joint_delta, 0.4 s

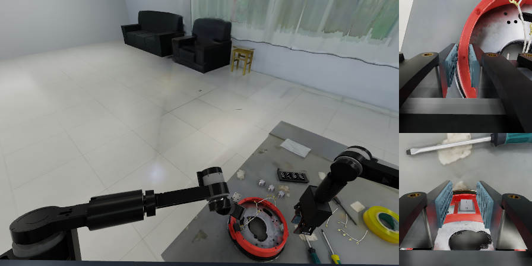R joints -21 19 -105 78 73 137, 396 -382 84, 0 0 -100, -98 19 0, 30. L joints 28 110 -50 139 -57 132, 471 -159 76, 42 -31 -85, -55 -84 3, 15. Torso joints 162. Base. Camera 103 -1 793, 77 0 -64, 1 -100 1

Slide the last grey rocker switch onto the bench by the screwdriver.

R477524512483485513502 L500500500500500500493
